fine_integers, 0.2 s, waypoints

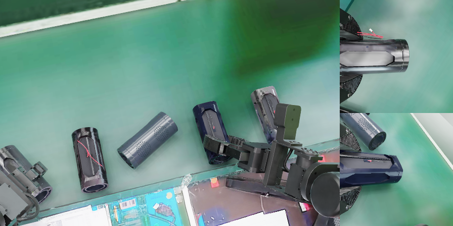R 472 -193 38, 67 42 -61, -3 -81 -58, 61. L 490 253 48, 41 3 -91, 47 -86 18, 61. Camera 156 15 976, 40 -12 -91, -28 -96 0
47157,-19307,3771,-23848,3271,-9054,6061,49049,25258,4775,28867,7940,6263,6055

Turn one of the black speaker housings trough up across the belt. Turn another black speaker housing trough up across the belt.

47648,-19291,4202,-23886,3216,-9227,4194,49423,24928,4995,31923,7737,5751,4165
